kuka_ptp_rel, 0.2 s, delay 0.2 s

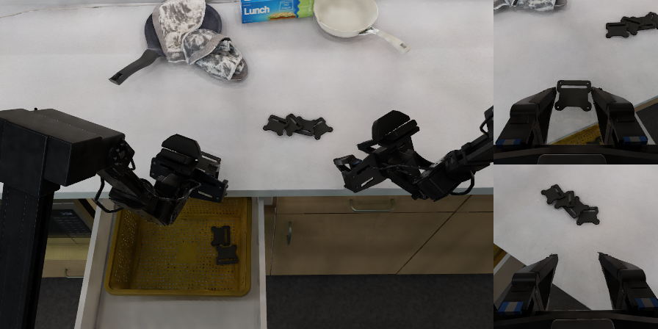R joints 5 41 34 -37 -39 10, 454 -186 67, 67 41 -62, 53 -84 1, 58. L joints -22 44 34 -3 -47 5, 451 111 56, 79 -29 -54, -38 -92 -5, 48. Camera -15 15 845, 50 1 -87, -1 -100 -2

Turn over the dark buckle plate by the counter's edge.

R: GRIP(59.3)
L: PTP_REL {A1 0.07, A2 0.12, A3 0.11, A4 0.06, A5 -0.25, A6 -0.05}
L: GRIP(31.6)
